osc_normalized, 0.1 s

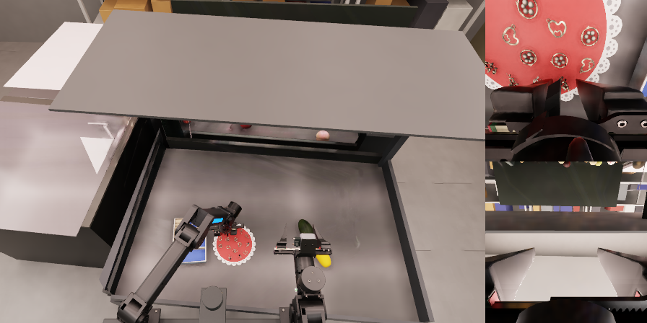R 246 -252 490, 100 -3 -6, 2 100 -2, 84. L 408 -2 20, 11 2 -99, -8 100 1, 31. Camera -93 -47 1344, 57 -2 -82, -1 -100 2

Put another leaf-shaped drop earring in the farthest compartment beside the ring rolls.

[0.000, 0.000, 0.000, 0.000, 0.000, 0.000, -1.00, -0.004, 0.000, -0.018, 0.000, 0.000, 0.000, 0.29]
